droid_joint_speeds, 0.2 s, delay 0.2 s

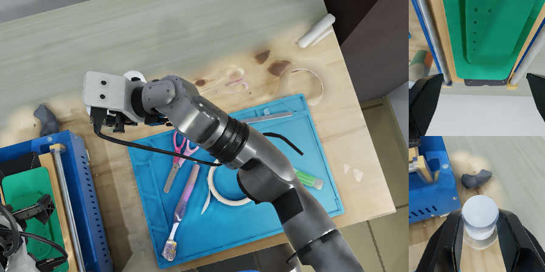R joints -95 -4 24 43 19 52 44, 376 132 123, 26 78 -57, 95 -32 0, 27. L joints -157 100 -123 14 1 -86 -73, 247 270 160, 41 2 -91, -5 100 0, 79. Camera 165 8 760, 18 -5 -98, -29 -96 0

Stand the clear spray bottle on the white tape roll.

[0.00, 0.01, 0.01, 0.06, -0.01, -0.04, 0.02, 1.00, 0.00, 0.00, 0.00, 0.00, 0.00, 0.00, 0.00, 0.03]
